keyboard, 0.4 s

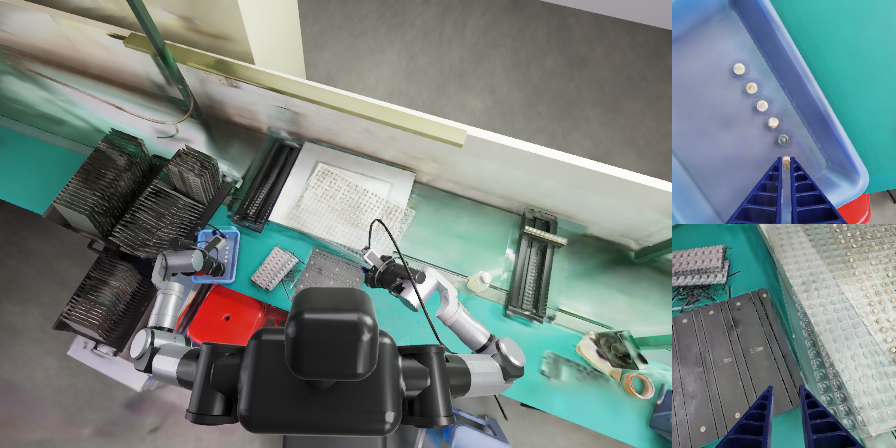R 87 1163 322, -54 70 46, 65 0 76, 22. L -457 1289 352, 15 96 25, 86 0 -52, 8. Camera 1330, -1 93 38, 100 1 0

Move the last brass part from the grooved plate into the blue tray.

L> a9 f12 w2 x8
